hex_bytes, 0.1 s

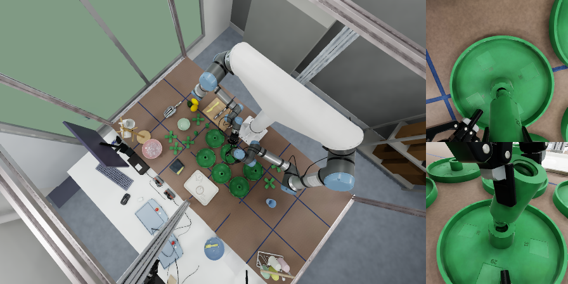R 195 1481 215, -17 67 -72, -97 0 23, 0. L 170 1386 158, -13 97 20, -85 0 -53, 42. Camera 1503, 0 98 17, 100 0 0

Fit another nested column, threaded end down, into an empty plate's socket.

7FA800805800800800FFF7FA7FD813800800800FC8
